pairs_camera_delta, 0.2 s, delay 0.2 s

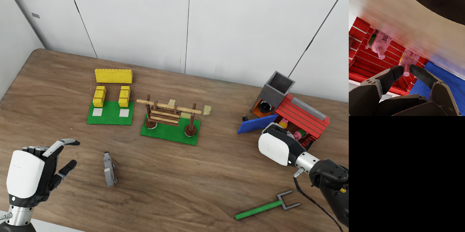R 338 44 807, 45 -62 64, -82 -1 57, 8, tips -6 142 175, -4 169 169, -12 129 110, -34 125 105, -51 127 109. L -248 94 630, 61 -17 78, 25 -89 -39, 45, tips 55 123 171, 51 189 164, 41 132 105, 62 129 97, 78 128 96. Camera 764, 0 -48 -88

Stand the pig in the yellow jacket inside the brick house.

R: position x=+5 y=-13 z=+8 rotation rx=+0.3 ry=-0.4 rz=+0.0 grip=-8 thumb thumb_x=+0 thumb_y=+0 thumb_z=+0 index index_x=+0 index_y=+0 index_z=+0 | L: position x=+0 y=+0 z=+0 grip=+4 thumb thumb_x=+0 thumb_y=+0 thumb_z=+0 index index_x=+0 index_y=+0 index_z=+0 middle middle_x=+0 middle_y=+0 middle_z=+0 ring ring_x=+0 ring_y=+0 ring_z=+0 little little_x=+0 little_y=+0 little_z=+0
